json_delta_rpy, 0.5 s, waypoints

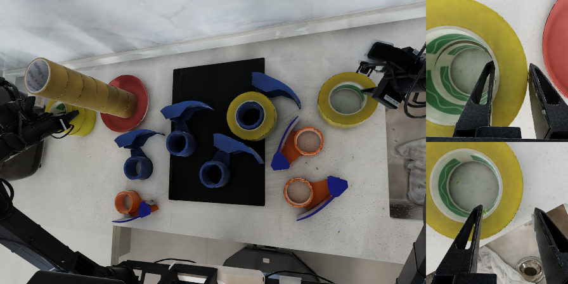R 467 -360 93, 29 40 -87, 83 -55 3, 47. L 488 518 97, 59 -4 -81, -6 -100 1, 30. Camera 277 -211 719, 12 34 -93, -3 -94 -34

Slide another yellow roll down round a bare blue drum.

{"right": {"position": {"x": -2.5, "y": -0.7, "z": -12.3}, "rotation": {"roll": -0.2, "pitch": 1.2, "yaw": 0.0}, "grip": 0.48}, "left": {"position": {"x": -0.9, "y": 0.0, "z": -2.0}, "rotation": {"roll": -0.1, "pitch": 0.3, "yaw": 0.0}, "grip": 0.00}}
